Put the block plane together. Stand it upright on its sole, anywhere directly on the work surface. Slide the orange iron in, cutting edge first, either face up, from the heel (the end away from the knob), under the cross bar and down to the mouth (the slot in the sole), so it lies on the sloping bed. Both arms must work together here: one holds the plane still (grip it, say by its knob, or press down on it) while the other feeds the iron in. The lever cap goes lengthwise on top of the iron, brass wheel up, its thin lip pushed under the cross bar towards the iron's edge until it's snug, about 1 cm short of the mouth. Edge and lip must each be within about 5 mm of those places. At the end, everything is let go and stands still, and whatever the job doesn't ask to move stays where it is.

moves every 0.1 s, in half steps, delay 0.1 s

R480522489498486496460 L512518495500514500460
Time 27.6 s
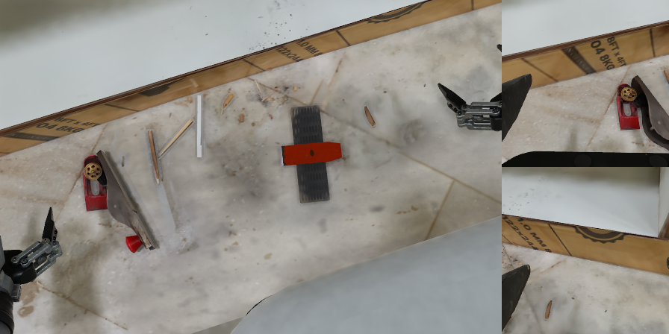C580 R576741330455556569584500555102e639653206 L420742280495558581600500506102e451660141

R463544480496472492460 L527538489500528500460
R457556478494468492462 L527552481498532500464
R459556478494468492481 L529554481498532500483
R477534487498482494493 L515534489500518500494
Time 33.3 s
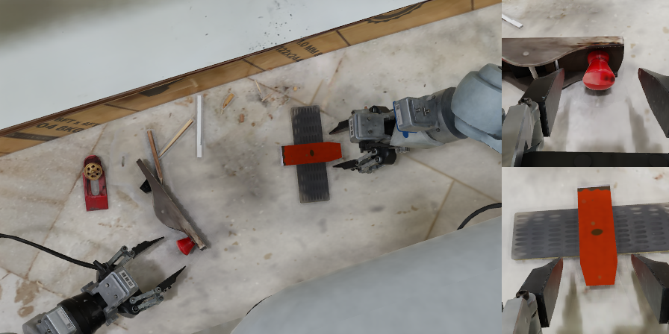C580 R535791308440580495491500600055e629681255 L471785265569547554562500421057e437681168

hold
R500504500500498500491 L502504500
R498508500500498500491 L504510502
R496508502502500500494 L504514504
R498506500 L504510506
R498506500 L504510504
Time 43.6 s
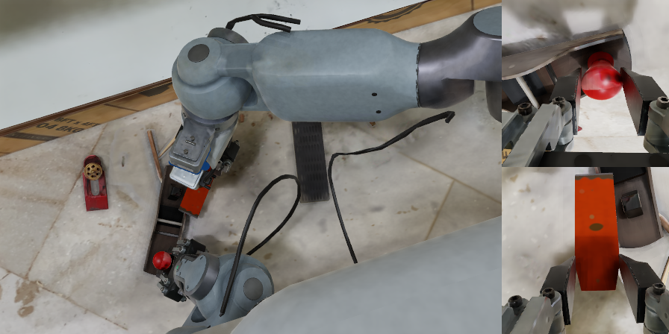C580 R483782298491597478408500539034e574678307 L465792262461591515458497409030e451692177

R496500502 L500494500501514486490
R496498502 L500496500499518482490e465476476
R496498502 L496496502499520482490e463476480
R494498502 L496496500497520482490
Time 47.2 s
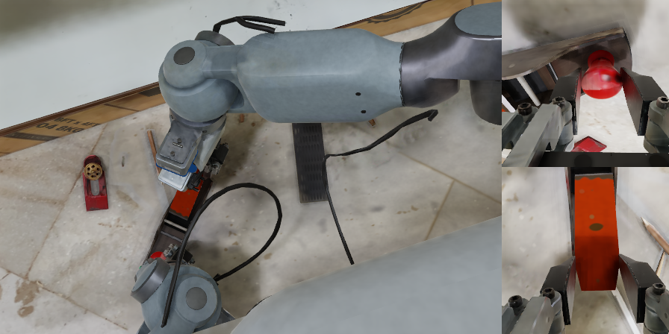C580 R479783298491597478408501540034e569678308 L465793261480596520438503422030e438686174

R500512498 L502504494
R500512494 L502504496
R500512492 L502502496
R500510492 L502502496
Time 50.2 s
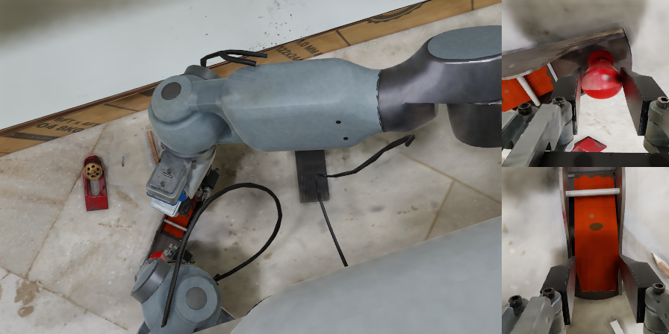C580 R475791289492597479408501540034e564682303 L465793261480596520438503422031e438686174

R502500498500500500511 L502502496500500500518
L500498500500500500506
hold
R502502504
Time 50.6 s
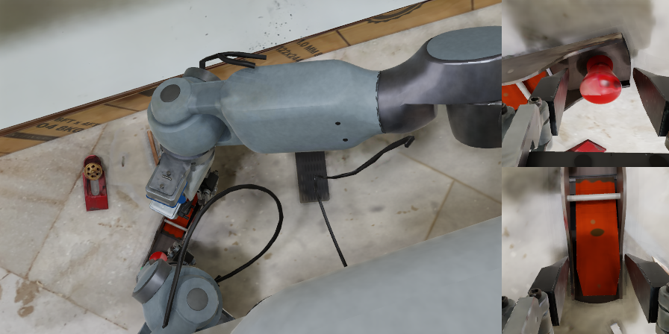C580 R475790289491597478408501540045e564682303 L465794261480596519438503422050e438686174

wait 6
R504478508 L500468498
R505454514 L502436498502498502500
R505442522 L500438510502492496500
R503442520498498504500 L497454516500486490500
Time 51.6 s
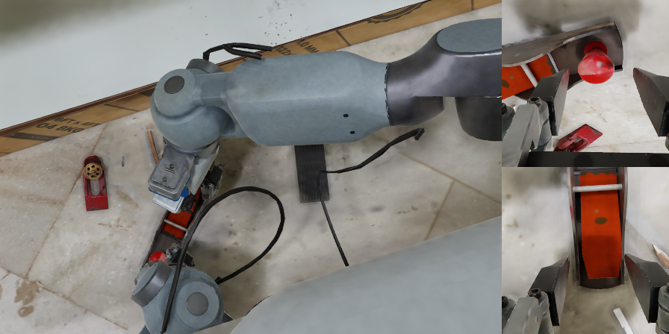C580 R477786291492597478409502541045e567680305 L465787260479596519439502421050e438685172

R521450529 L479472523497478486500
R532454540496500504500 L477484525497474482500
R540462544494500504500 L468488533499472486500
R544468548492500504500 L473492531497474486500
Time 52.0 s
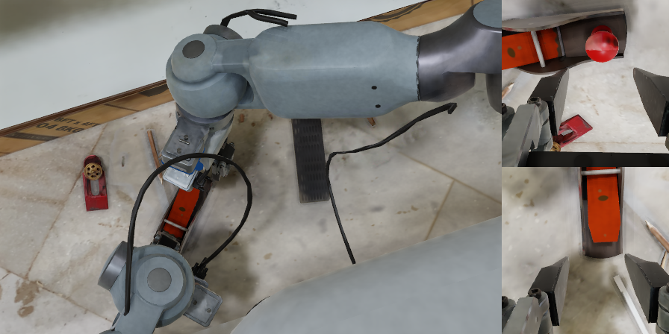C580 R482776297490596475409501540045e575676309 L463782263488598513453506412050e437685173

R534478536494500502500 L479496525498480490500
R536478538496500502500 L475498523498480490500
R540474538494498504500e539468520 L481498521495476484500
R536480540496500504500e533468520 L475496523496480490500
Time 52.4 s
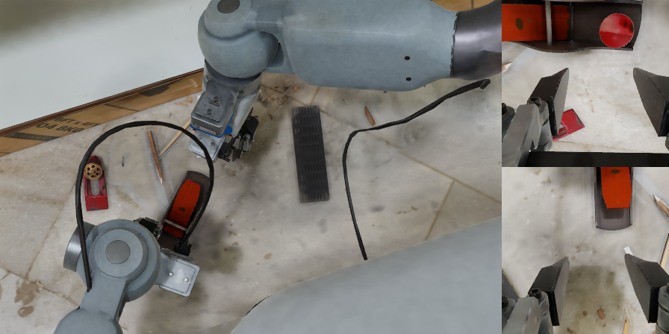C580 R490772305488595470408501540045e583672312 L460781267497600509468507405050e439687175

R536480542496500504500 L475496525498480490500
R542476538494500504500 L481498521497476486500
R540480542496500500500 L475498521498480492500e481502519
R515490521 L477500521498478490500e477498519
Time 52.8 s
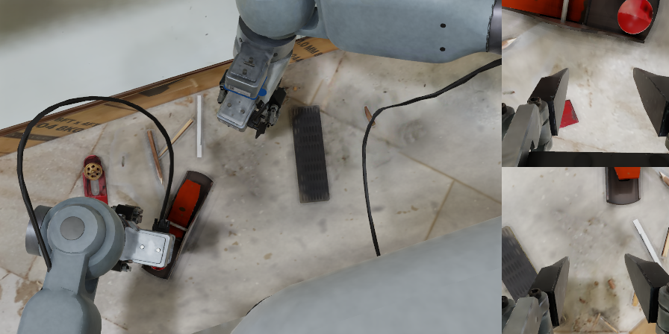C580 R499768313486593466408501540045e590666315 L456780271505600506484507402050e439689178

R498496502 L477500525499472486500
Re500486510 L471500529501468486500
Re499482512 L475500525501466486500
L477502521501466488509e486496507
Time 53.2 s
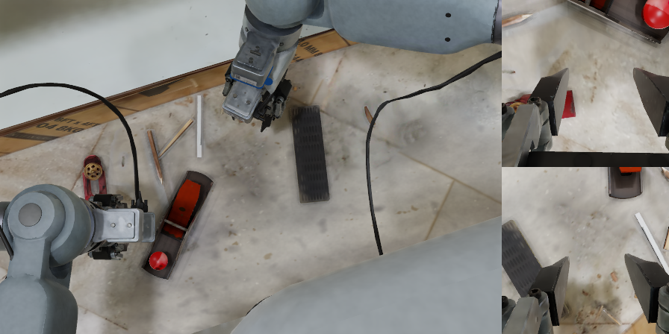C580 R500767314486593466408501540045e591665316 L452780275514599507505507400050e438689180

L477502523501466488509e480494505
L473504519502468490506
L477504521504466490500
L483506515502464490500
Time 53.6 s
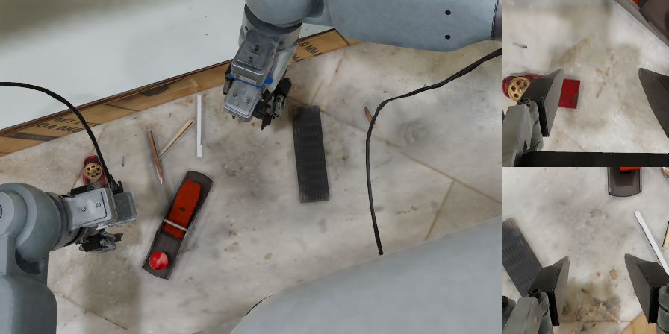C580 R500767314486593466408501540045e591664316 L448780280520597513530507405058e437689181

Re500484510 L483506513502464492500e506498492
Re500484510 L483506513504464492500e505496488
R502500504 L482508509504466494500
L486508509504466492500
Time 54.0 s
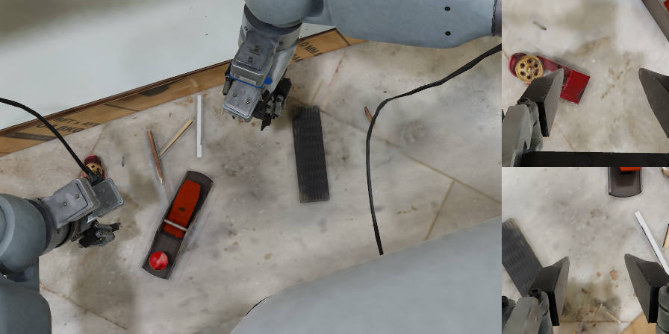C580 R500767314486593466408501540045e590662318 L445780283522595522554507416058e441690179

L487508511504464492500
L485508511504464494500
L488508509504464494500
L488508507506462496500
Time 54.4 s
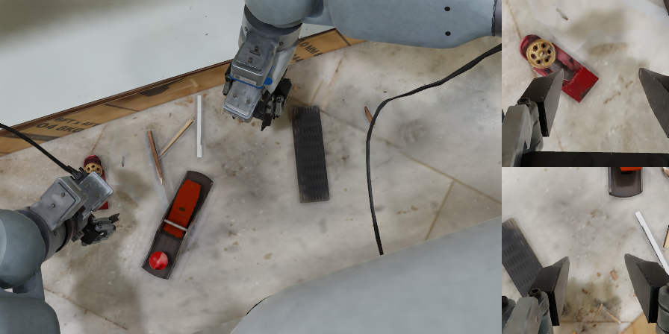C580 R500767314486593466408501540045e590662318 L443781285521593529571506430058e448692177

L488508507506462496500
Re502488508 L492508508506464494500
Re500488508 L487506511506464496500
L488508507504464496500
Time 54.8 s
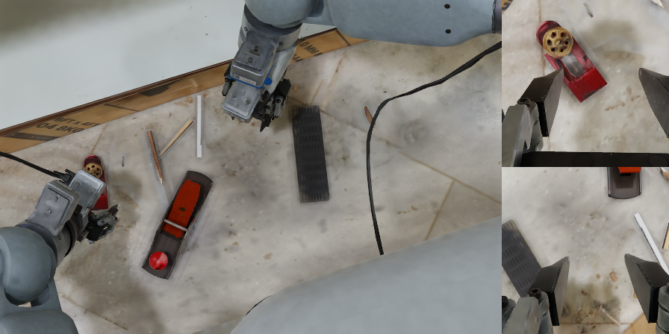C580 R500767314486593466408501540045e590661318 L440783287514591539589506455058e462694176

L490508510506464496500
L488506509506462496500e542500500
L490508508504462494500e536498500
L494506502502480498500
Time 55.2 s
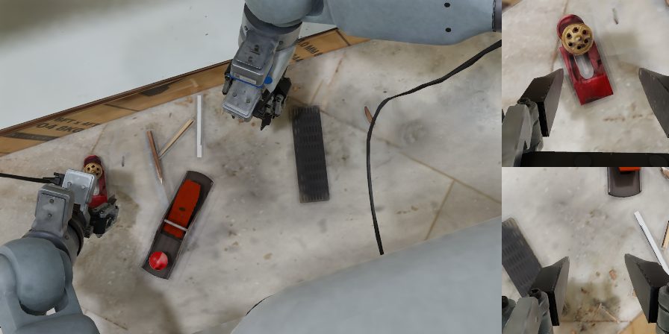C580 R500767314486593466408501540045e590661319 L438784289505589546598504481058e473695176

L496506504504480498500
L488508505504468496500
L496506504502478496500e506498496
L492506506504478498500e496496492
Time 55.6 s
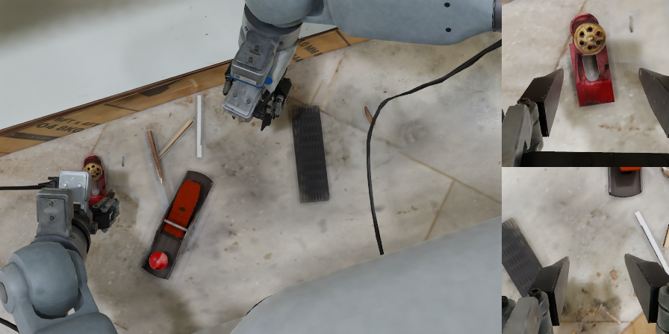C580 R500767314486593466408501540045e590660319 L437785291499587548600502499058e481695178

L488508503504472498500
L504508502502480496500
L496504500500494500500
Re502490506 L494500500e480500491
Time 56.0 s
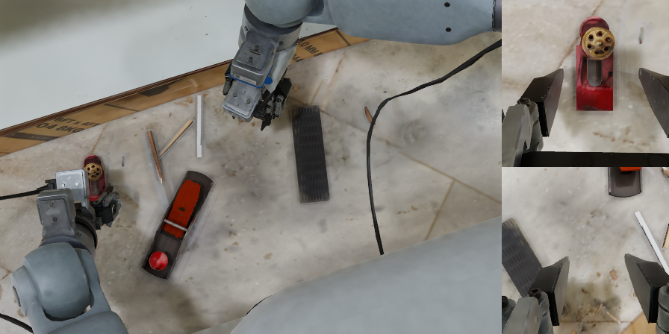C580 R500767314486593466408501540045e590660319 L436786291493586550599500513058e484694178

Re502492506 Le480498491
hold
L502502498
L502502500
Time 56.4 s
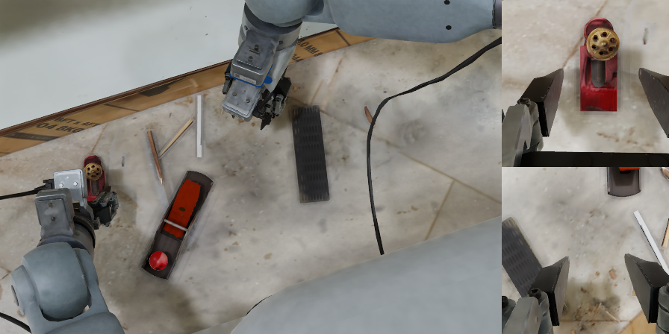C580 R500767315486593466408501540045e590660319 L435786291493586550599501513058e482694177

hold
hold
hold
hold
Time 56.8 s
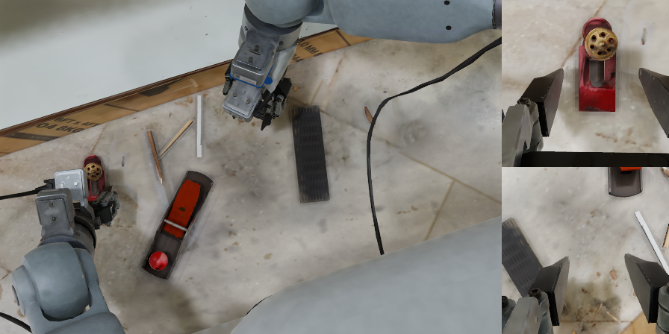C580 R500767314486593466408501540045e590660319 L435786292493586550599501513058e482695178

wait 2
L498518508500500500494
L495532514498500498494
L497532516e461508510
L497524516e454504502
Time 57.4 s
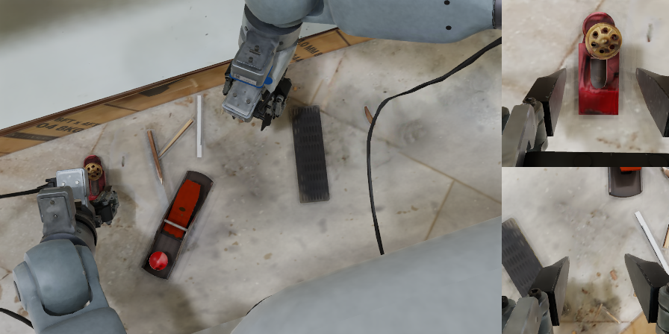C580 R500767314486593466408501540045e590659319 L435790293494587549599500513053e480695179

L498522508
L502510508
L498506510
L497508512e462500498
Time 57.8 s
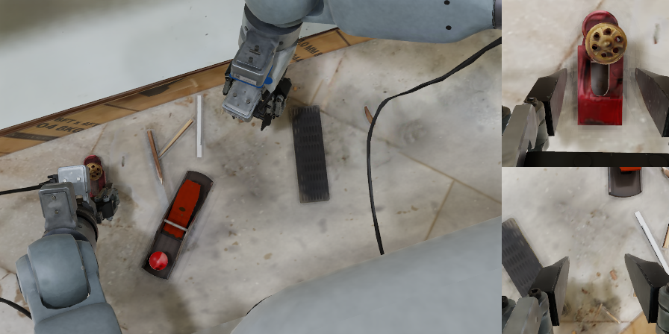C580 R500767314486593466408501540045e590659319 L435794294494587549599500513053e474696180

L497512512e454498496
L500514508
L504512510
L498506510
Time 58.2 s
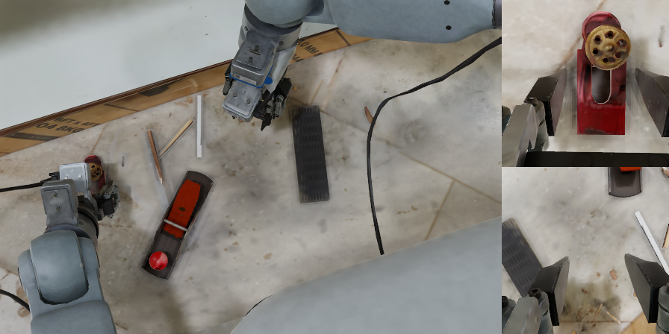C580 R500767314486593466408501540045e590659319 L435797295494587549599500513053e469696180

L498502508e476498499
L500498506e476498495
hold
L502498504
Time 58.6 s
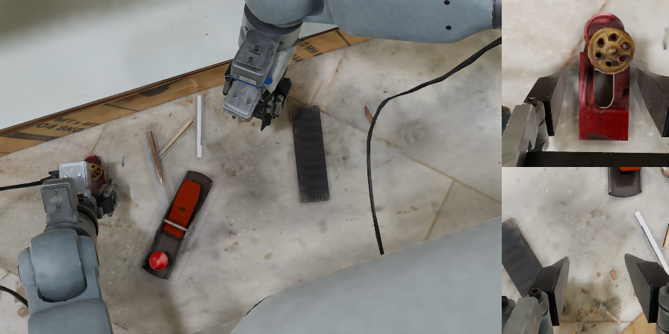C580 R500767314486593466408501540045e590659319 L434797296494587549599500513053e466696180

L500498504
L500498504
hold
hold
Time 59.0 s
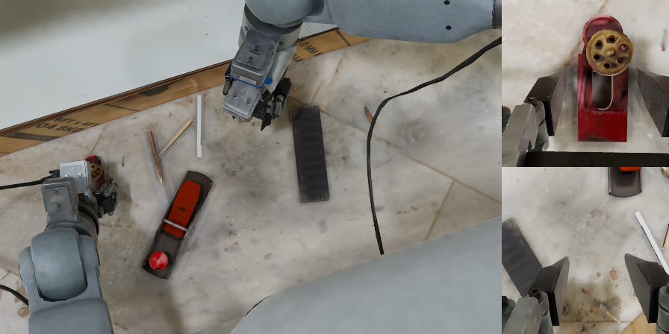C580 R500767314486593466408501540045e590659319 L434797296494587549599500513053e466696180

hold
L500500500500500500460
L500500500500500500460
L500500500500500500460
L500500500500500500464
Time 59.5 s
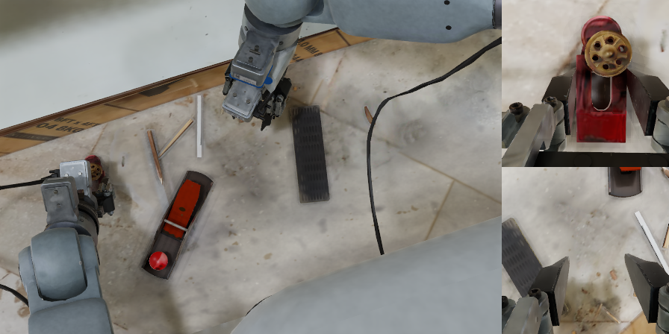C580 R500767314486593466408501540045e590659319 L435797296494587549599500513037e466696180

L500500500500500500464
L500500500500500500464
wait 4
L500458500504504500490
L502418500506508500490
L520416505510514498490
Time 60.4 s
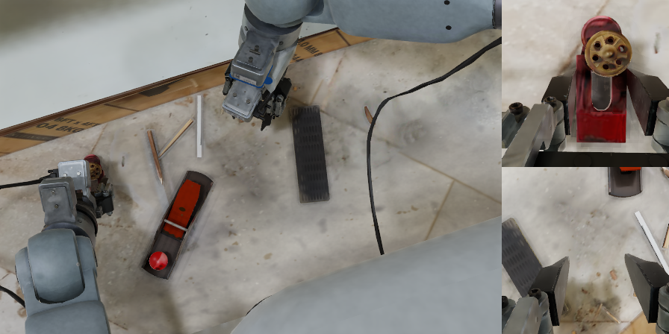C580 R500767314486593466408501540045e590659319 L435795296495587550599499512037e466696179

L542432506514518499490e460470454
L562462501514522499490e462470456
L574482500514524499490
L562492497510518496490
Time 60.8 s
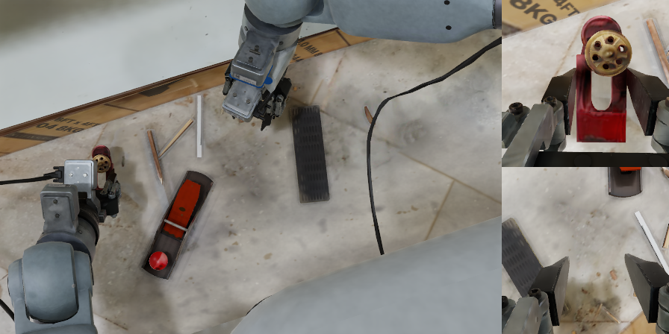C580 R500767314486593466408501540045e590659319 L443781298503581559600498498037e459690170

L558494495510518498490
L566492501514522499490
L566496497510520496490e481488487
L562498495510518498490e480488489
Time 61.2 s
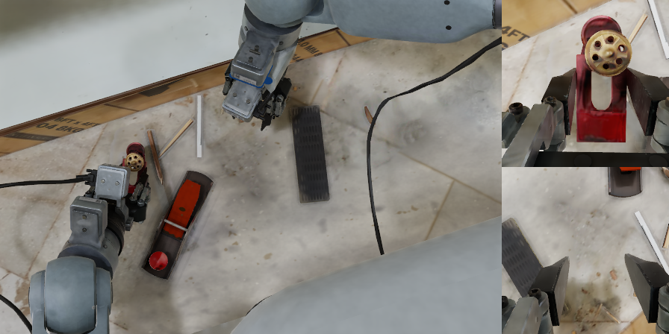C580 R500767314486593466408501540045e590659319 L456778299513575565599498483037e457687166

L568494497512520499490
L564498495510518496490
L558498495510518496490
L556500495510518498490
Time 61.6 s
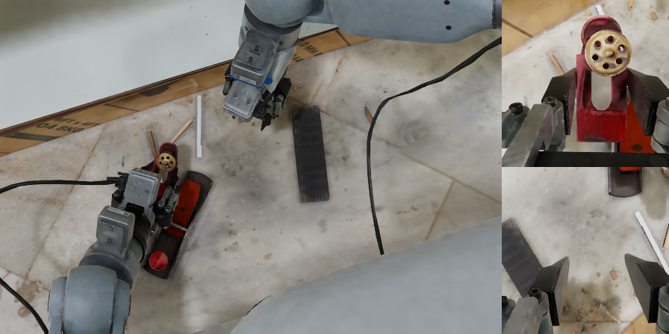C580 R500767314486593466408501540045e590659319 L468777299522569569596498471037e454686165

L554502495508516498490
L534502496504510498490
L520510493502508500490
L516516493504508500490
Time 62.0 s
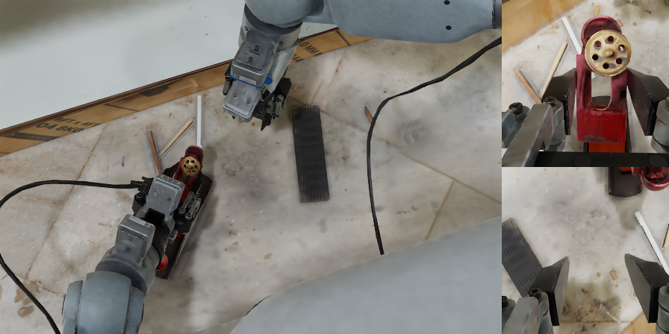C580 R500767314486593466408501540045e590659319 L477777298529565570592499462037e453686165

L516516491504506498490
L506516490
L500514492
L498514492
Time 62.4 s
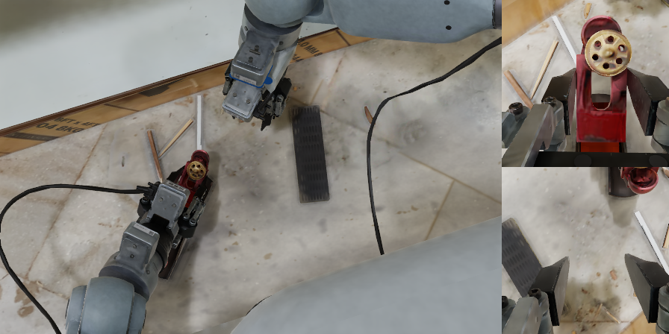C580 R500767314486593466408501540045e590659319 L479780297532563571591500459037e453686165

L500514494
L500514494
L500512494
L500506496
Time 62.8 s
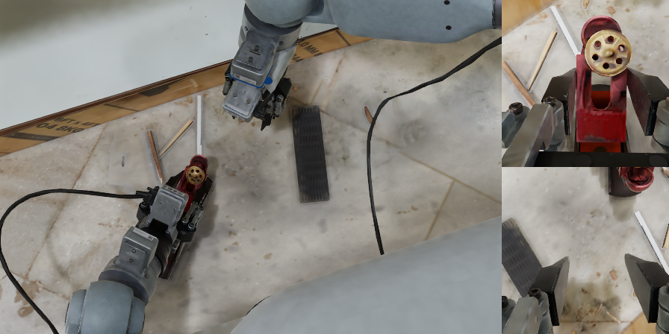C580 R500767314486593466408501540045e590659319 L478783295532563570591500459037e453686166

hold
hold
hold
L500504496
L498508492
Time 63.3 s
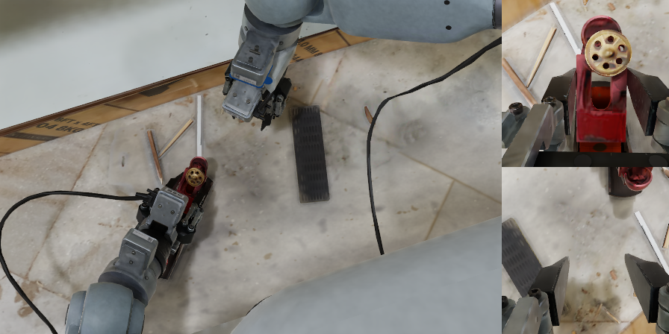C580 R500767314486593466408501540045e590659319 L478783295532563571591500459037e453686166

L498510490
L499510488
L497510486
L497512486
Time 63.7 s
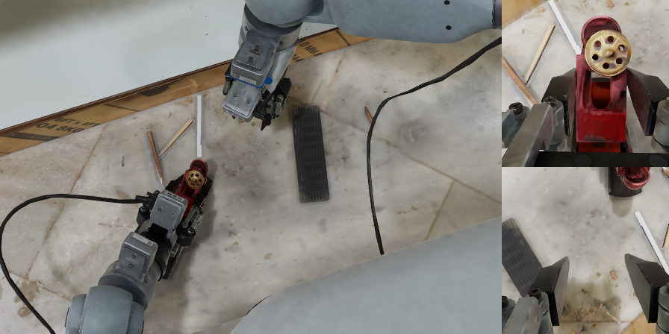C580 R500767314486593466408501540045e590659319 L478785294532563571591500459037e453686165

L495510488
L493510486
L491508486
L491510486
